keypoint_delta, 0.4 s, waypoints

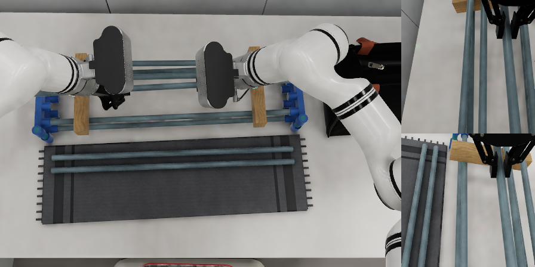R 21 801 308, -44 88 19, -7 -25 97, 12. L -135 793 295, 30 92 23, 7 22 -97, 12. Camera 981, 2 97 25, 100 -2 0

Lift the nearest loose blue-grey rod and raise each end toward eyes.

R552461487442460479439466455 L573392446425509512423514487
